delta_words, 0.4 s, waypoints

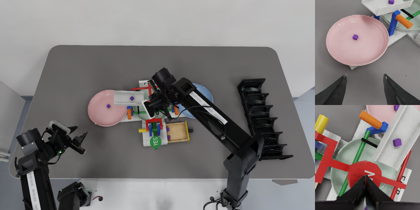R -8 712 341, -38 90 19, -46 -37 81, 0. L -295 724 226, 37 65 67, 87 1 -49, 44. Camera 896, 1 90 43, 100 -1 0

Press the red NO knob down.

R right 2 down 7 away 5 cw 1 tipright 1 L right 0 open 1
